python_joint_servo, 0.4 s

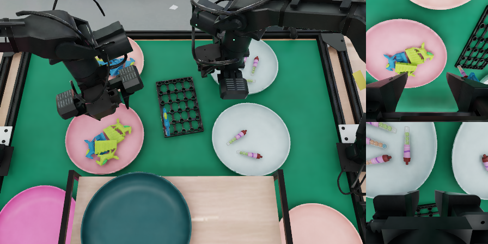R joints -30 116 91 -65 -5 -33, 183 -126 73, -7 6 -100, -100 -5 6, 24. L joints 24 96 72 -59 15 92, 87 150 100, -20 -19 -96, 36 -93 11, 67. Camera -220 -14 749, 39 -1 -92, -1 -100 0
right.servo_j([-0.530, 2.019, 1.593, -1.136, -0.089, -0.582])
right.gripper.move(0.024)
left.servo_j([0.411, 1.678, 1.251, -1.033, 0.257, 1.598])
left.gripper.move(0.067)

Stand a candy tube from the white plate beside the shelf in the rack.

right.servo_j([-0.542, 2.111, 1.718, -1.283, 0.002, -0.555])
left.servo_j([0.297, 1.687, 1.240, -1.069, 0.149, 1.591])
left.gripper.move(0.068)
